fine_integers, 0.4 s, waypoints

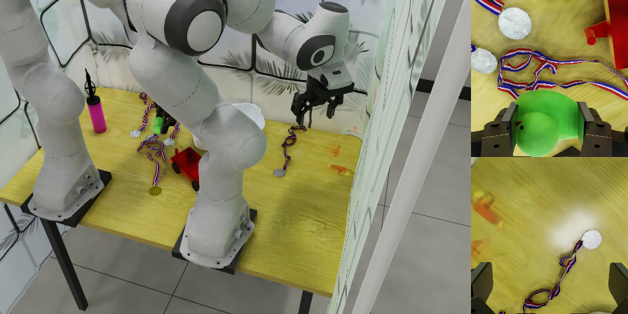R 273 -408 216, 0 1 -100, -65 76 1, 85. L 218 44 117, -26 27 -93, -70 -72 -2, 41. Camera -766 -518 1025, 69 23 -68, 32 -95 1
27311,-40827,21594,10872,-29457,-118,8481,21801,4379,11732,-27264,10996,5156,4107

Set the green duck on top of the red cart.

27310,-40837,21592,10868,-29459,-119,8500,17958,-5157,11358,-28184,8916,5981,81
